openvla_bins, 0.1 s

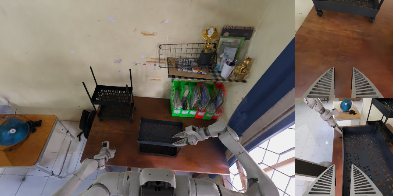R 194 305 1063, -72 38 58, 12 -76 64, 39. L -307 437 1270, -2 12 99, 100 -8 3, 43. Camera 1389, 2 -62 -78

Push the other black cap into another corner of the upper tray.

128 128 128 128 128 128 84 119 142 140 113 121 118 93
